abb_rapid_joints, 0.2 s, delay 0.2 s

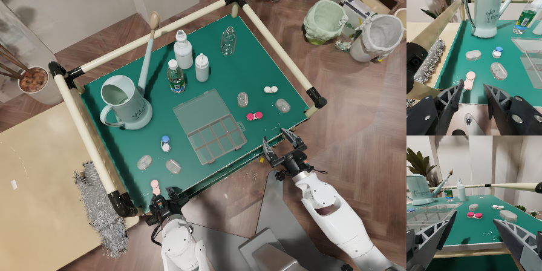R joints -107 -91 88 -99 2 -2 -2, 494 -180 60, 99 0 -11, -1 -100 -7, 86. L joints 86 -57 -80 -107 -60 53 36, 504 277 66, 69 3 -72, 4 -100 1, 41. Camera 390 166 940, 25 -13 -96, -49 -87 -1
T_ROB_R: MoveAbsJ [-106.8,-91.4,87.8,-98.8,2.1,-2.5,-2.3], vmax, fine, tool0;
T_ROB_R: g_MoveTo 85.8;
T_ROB_L: MoveAbsJ [85.7,-56.7,-79.5,-107.2,-60.1,53.3,35.9], vmax, fine, tool0;
T_ROB_L: g_MoveTo 41.3;

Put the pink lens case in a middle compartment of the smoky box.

T_ROB_L: MoveAbsJ [86.8,-55.3,-78.0,-104.5,-59.5,46.8,36.2], vmax, fine, tool0;
T_ROB_L: g_MoveTo 40.9;
